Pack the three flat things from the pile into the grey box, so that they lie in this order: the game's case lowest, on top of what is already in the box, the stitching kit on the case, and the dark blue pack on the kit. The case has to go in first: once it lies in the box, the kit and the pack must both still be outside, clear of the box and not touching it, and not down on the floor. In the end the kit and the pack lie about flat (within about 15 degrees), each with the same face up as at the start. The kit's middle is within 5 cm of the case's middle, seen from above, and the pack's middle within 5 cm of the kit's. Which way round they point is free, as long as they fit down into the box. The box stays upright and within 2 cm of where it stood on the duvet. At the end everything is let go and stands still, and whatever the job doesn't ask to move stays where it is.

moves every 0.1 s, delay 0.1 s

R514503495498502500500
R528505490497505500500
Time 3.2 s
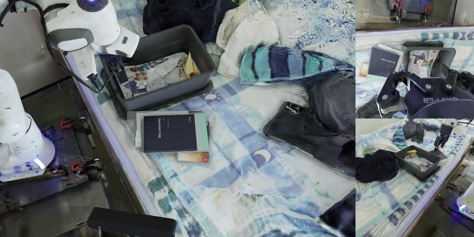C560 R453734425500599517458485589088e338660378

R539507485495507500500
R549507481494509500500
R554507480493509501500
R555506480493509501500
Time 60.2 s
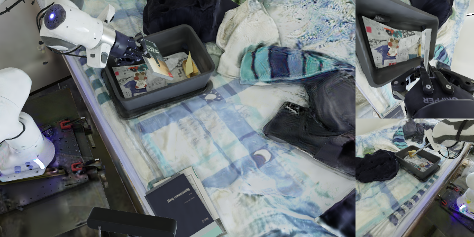C560 R476736442561575525569434529011e321672420

R502518538502501496490
R503529530503501496490
R503537521503500497490
R503543511502500497490
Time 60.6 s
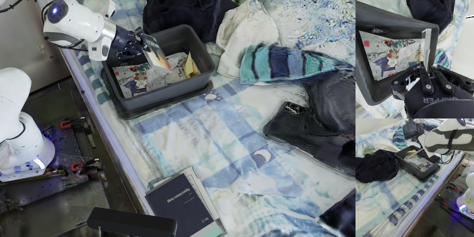C560 R475741451562574525568433528011e324670420

R503547503
R502546498
R501542496
R502537496
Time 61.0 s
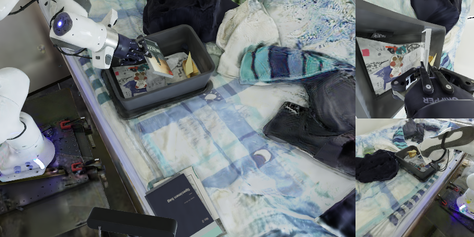C560 R475754454563572528568431526011e336662417

R500526496
R498517495
R492518492497500501514
R486521489496500503500
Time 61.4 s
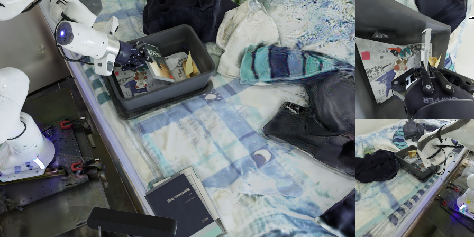C560 R476759455564571529566429525012e347658416

R483525488495500504500
R483523487495501503495
R485516488495501502489
R487512488496501501495
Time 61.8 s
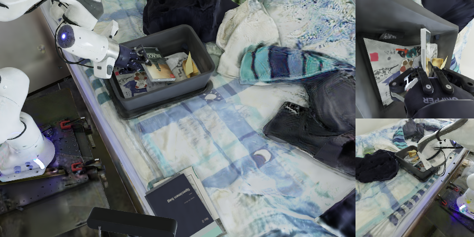C560 R473765454561574528569433526019e349658416

R486513487496501501500
R485516486496501501500
R484518486496501502500
R485517486493501506508e503495483
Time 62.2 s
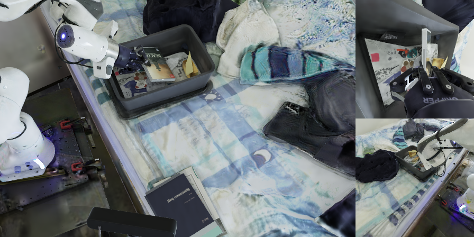C560 R473765454561574528569433526019e349658416

R486517486491500511508
R485516486490500516523e471510506
R486510488490501519517e462517518
R487504486491502515514e461518519
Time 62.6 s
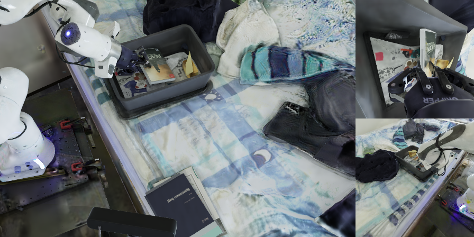C560 R472769455551582527575442532038e348658416

R490498480492504509506
R493495481494504502500
R493496487496503499500
R494497490497502498500
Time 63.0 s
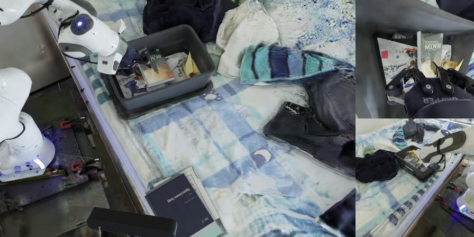C560 R471769453544587521581451533044e344660419

R495498491498501498500
R496497491
R497497492
R498497495
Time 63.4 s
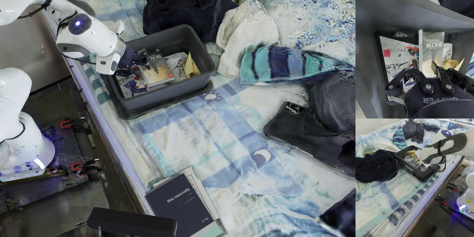C560 R470769451545587519581451533044e341661420

R498498498
hold
R499500503
R499501504
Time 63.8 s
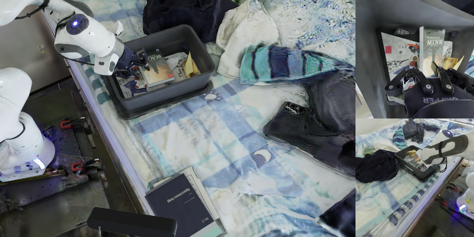C560 R469768450546587518580451533044e339662420

R499501504
R500501503
R500501502
hold
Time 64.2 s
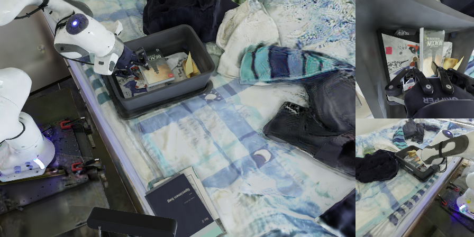C560 R469768450546587519580450533044e339662420

R494488498
R487474495
R488451494
R490432493
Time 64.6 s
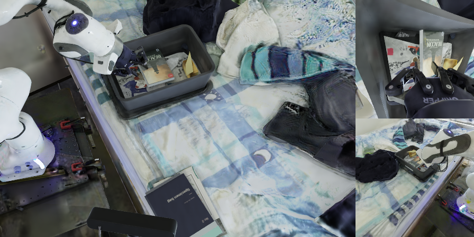C560 R467765451544587521581452532044e334665419

R494421486498501497500
R498418480498501497500
R502438467499501495500
R506460456499501494500
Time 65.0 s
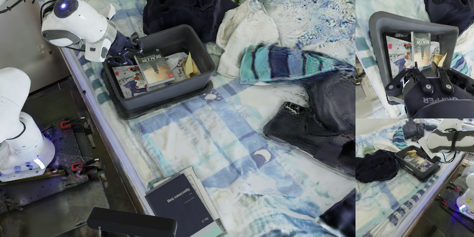C560 R466743447546586522580449532044e321672418

R509479448499501494500
R507493457498500496500
R508499454498499496506
R509500452498499495506
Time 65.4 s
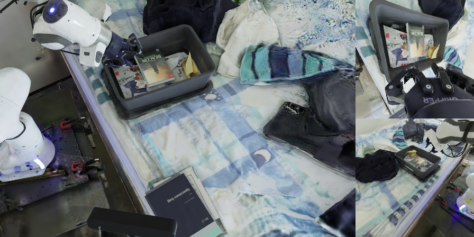C560 R467738436550583524578445529046e317674417

R511499446498499493500
R511499455498500493500
R511500454498500493500
R512500453499499493500
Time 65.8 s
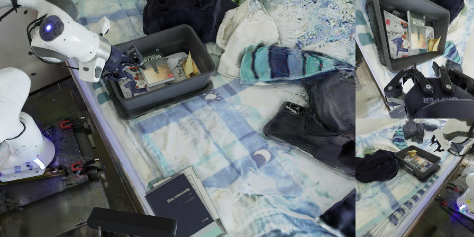C560 R469738425553581525576442529050e317673415

R513500447499499492500
R512500455499500493500e510493502
R512503454499500494505e513490501
R513504452499500494505
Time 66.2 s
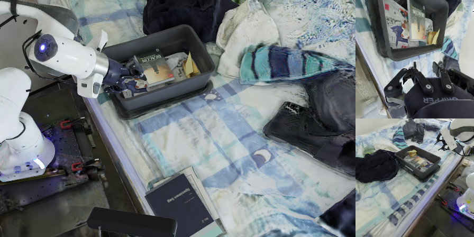C560 R471738415557578527573437528051e318672413

R514505445499500493500
R513505454498500494500
R512508453498500495500
R512509451498500495500
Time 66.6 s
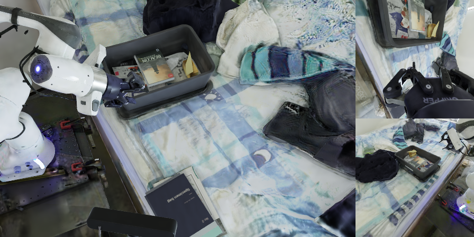C560 R473739403560574529569433527055e321670411

R513509445498501494500
R511508453498501495500
R510510452498501495500
R511511450498501495500
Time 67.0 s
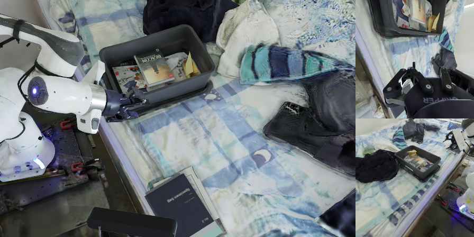C560 R474740392564571531566429526055e325666408

R512511445498501495500e533480488
R511509454498501496500e530483491
R512510451497501496500
R512511448497501496500
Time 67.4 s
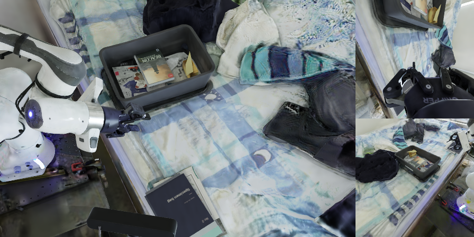C560 R475744381567567532562425524055e330662404

R512513442498501496500
R511511450498501497500
R511513450498500497500
R511514450498499497500
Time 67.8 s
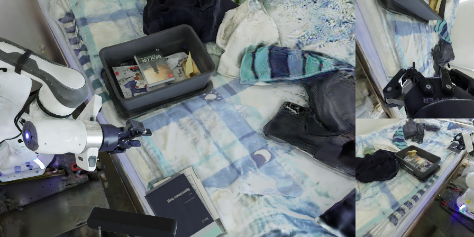C560 R477746369571563532559423523055e337659400

R511515446499499496500
R510513454498499497500
R511514452498499497500
R511515451498499497500
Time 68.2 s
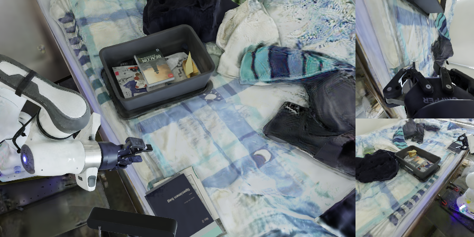C560 R478749358573560533556420522055e344656395

R511516446499499497500
R509515453
R509517451498500498500
R510519449498500498500
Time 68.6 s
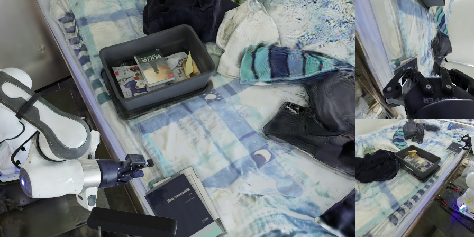C560 R479752347575556534553417520055e353654391

R510521445498500497500
R508519453498499498500
R508525453497499499500
R508531453497499499500
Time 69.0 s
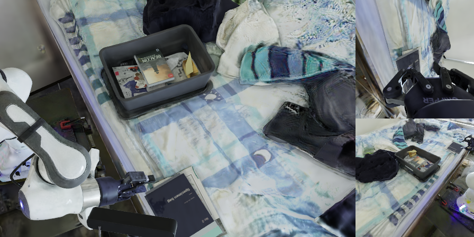C560 R481755337578552535549415518055e363653387

R508533455497500499500
R507540459
R506542464497499501500
R504541470497499502500
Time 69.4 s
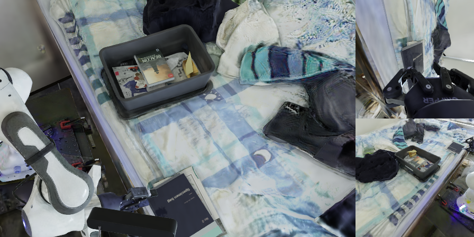C560 R483761329580550535547413517055e375654383

R502533475496499502500
R501529477496499502500
R500524480496499501500
R499522481497500501500
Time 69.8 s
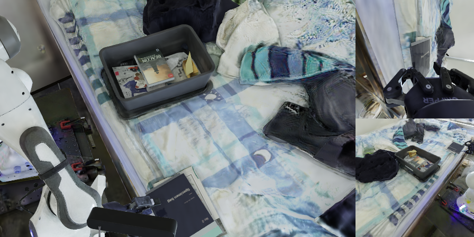C560 R484770326579550535547414518055e387656380

R498521482497500501500
R497520483497500501500
R497519483497500501500
R497518483497500501500
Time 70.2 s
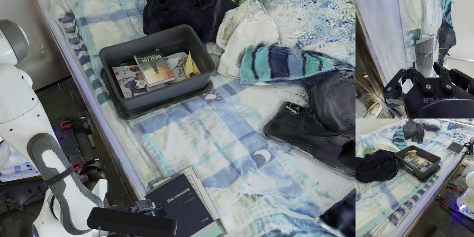C560 R485773325579550535547414518055e391657378

R497518484497500501500
R497516485497500501500
R497514486497499501500
R497511487497499501500
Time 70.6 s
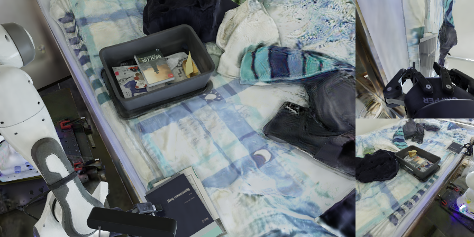C560 R485776324579550535547414518055e393659378

R497509487497499501500
R496508487497500501500
R496508488497500501500
R496508490
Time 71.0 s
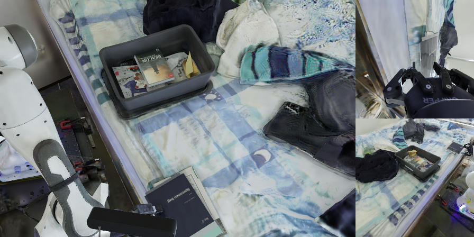C560 R485776322579551535547414519055e395659377

R498506494
R500504497
hold
hold
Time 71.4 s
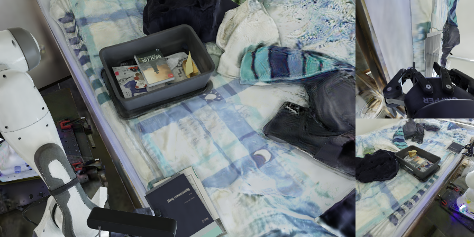C560 R484778320579552534548415520055e396660376

R500498501
R499498501
R499498501
R499498501
R499498501
R499498501
R499498501
R499498501
R499498501
R499498501
R499498501
R499498501
R499499501
R498499501
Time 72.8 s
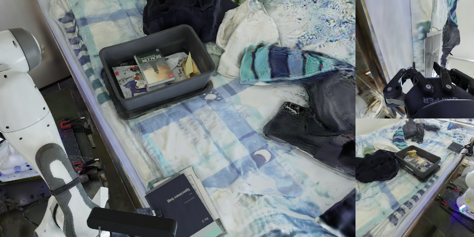C560 R485778320578552534548415521055e396660376

R498500501
R498500502
R498501502
R498501502
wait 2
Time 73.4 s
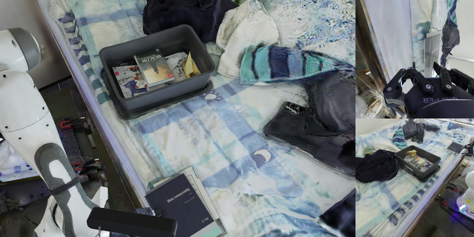C560 R484778320579552534548414520055e396660376

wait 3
R509500504
R519501508
R528501512
R535501513
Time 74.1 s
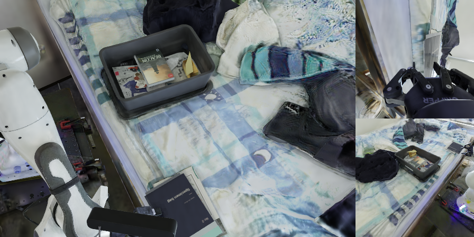C560 R486778323578551535547414521055e396660377

R539502511
R540504508
R529501502499503502490
R518498496499503502490
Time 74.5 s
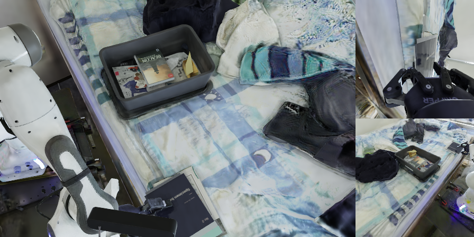C560 R493776328578550536546413521053e397660378

R509496491499503502477
R503493489499503502484
R501489490499502502468
R501485492499502502477
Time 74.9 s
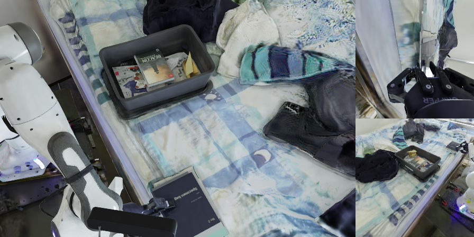C560 R495775327578551536546414520025e396659379

R503482493499502501476
R504481495499502502483
R506480496499502503486
R508477498499502503488
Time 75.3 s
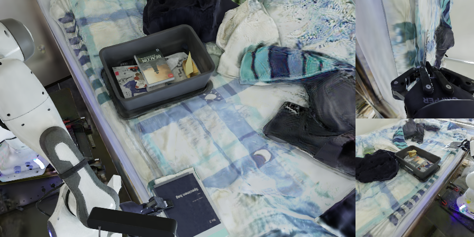C560 R495769327579550536545413520012e392658380

R510471506499501503489
R511465514498499503490
R512461521498498503491
R511459525498498502492
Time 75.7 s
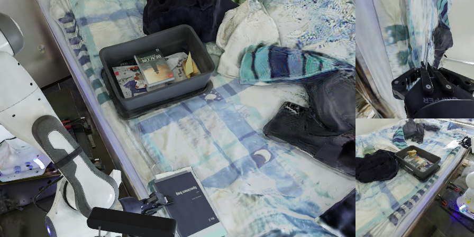C560 R496761329577552537547414521008e386656381

R510459527499498502493
R508460528499498501493
R505473520
R503485512
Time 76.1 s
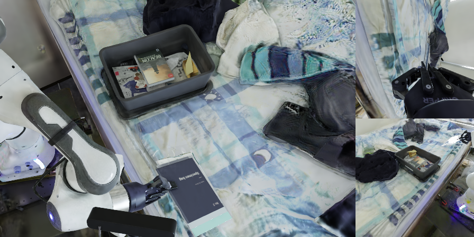C560 R498748336575553540547415524007e378654384

R502496506
R502502503
R503504502
R504503502
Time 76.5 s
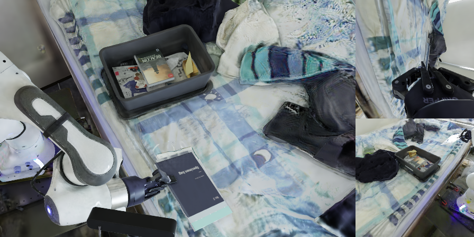C560 R498746338575552540546415524007e374653385

R504501501
R503499500
R502499499
R501499498
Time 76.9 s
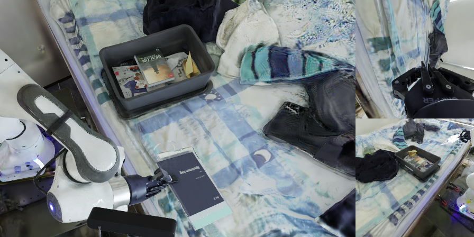C560 R499746338575553539548416524007e374653385

R501498498
R501498498
R501498498
R501498498
R501498498
R501499498
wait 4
R498495514500494501494
R496489528500488501494
R495485540500484501494
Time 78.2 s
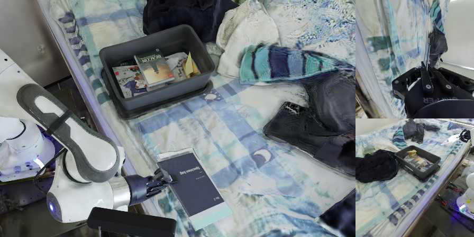C560 R499746340574554540547416526007e373653386

R494481548501481500494
R492479551501480500494
R491480550501480501494
R490481551500480501494
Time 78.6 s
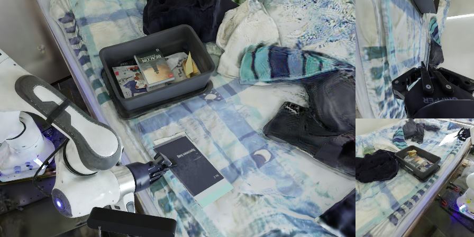C560 R497740352566554553542416534007e370653387

R490481551500479501494
R490483550500480501494
R489484550500479501494
R488485551500479502494
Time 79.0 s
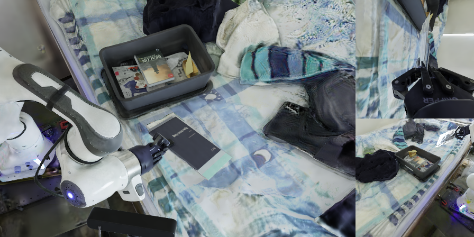C560 R495735366555554564535416542007e368653388

R488486549500480502494
R488487550500480502494
R487488550500479502494
R486489549500480501494
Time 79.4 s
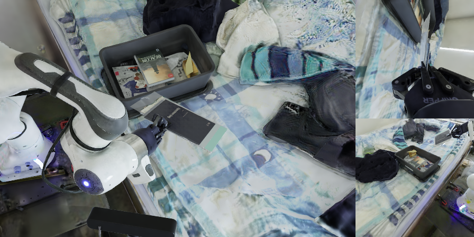C560 R493732378543555572528416547007e367653388

R485491550499479501494
R484492550498479501494
R483493549498479500494
R483494550498478500494
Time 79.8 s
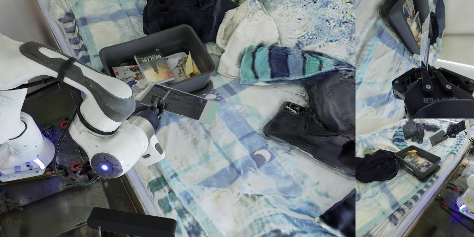C560 R490729394527556579519417552006e367653389

R482496550498478500494
R482497548498478499495
R481497548498478499495
R481497548498478499495
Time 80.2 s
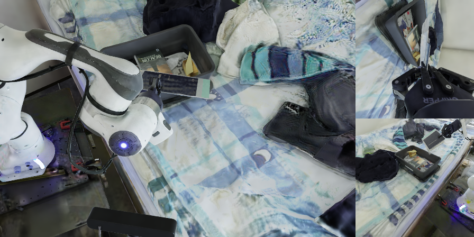C560 R486728406514557581511418556006e368653390

R482498547499478499495
R482498547499477499495
R483499547499477499495
R484500545498477500495
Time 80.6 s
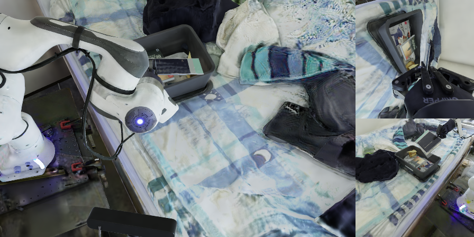C560 R481726422497558582499418558006e369653391

R485503545498476500495
R486506545498475500495
R488507538499477500495
R490519532498481500495
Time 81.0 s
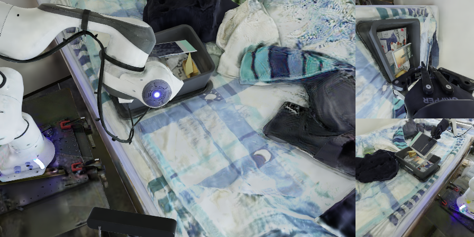C560 R476726436481560578487420558006e372653392

R492531527497485500495
R492536522497488500495
R495543516497491499495
R497550510497494498495
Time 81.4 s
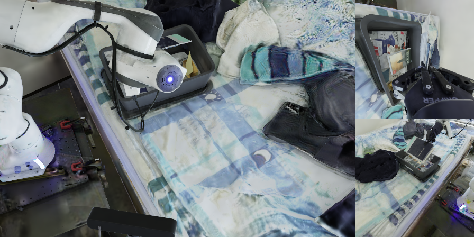C560 R474731443473561574482421559006e377653394

R497555506497496497495
R495553503498497498495
R495548502499497498495
R496537499496497497514
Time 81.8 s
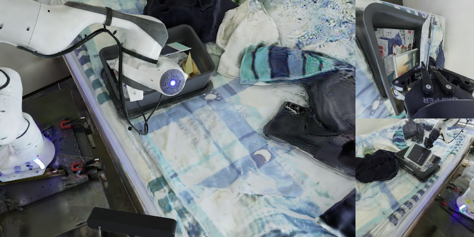C560 R474746445472564572481423561006e381654395

R498529496493497495500
R499524494488497494500
R499522492485497492492
R496516495488497494487
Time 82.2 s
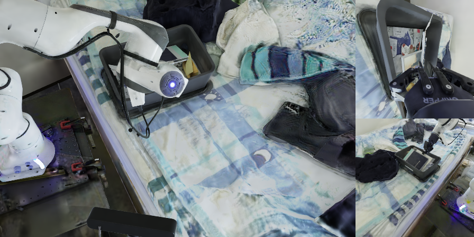C560 R476753443474570567478428566018e383654396

R494514496488498495494
R493513495488499496500
R493515494487499496500
R492512497490499497500
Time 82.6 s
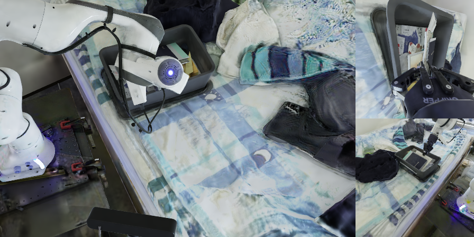C560 R477756441477578558473438574011e382654397

R491512497491499497500
R491512497490499497500
R492513496489499496500
R492512497490499496500
